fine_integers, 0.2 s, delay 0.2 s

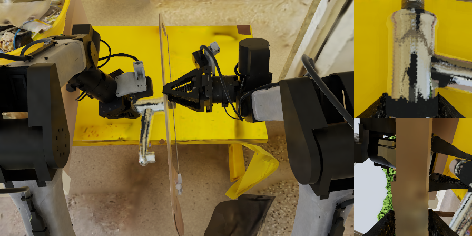R 379 25 124, 2 100 -9, 16 -9 -98, 33. L 403 115 25, 4 -51 -86, -100 -10 1, 42. Camera -9 8 709, 49 0 -87, -1 -100 -1
37927,2528,12384,-16559,-1197,-1349,3282,40284,11470,2467,20206,-18261,5456,4190

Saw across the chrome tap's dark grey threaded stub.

42531,3149,12527,-16393,-983,-623,0,40231,11643,2156,20284,-18369,5257,0
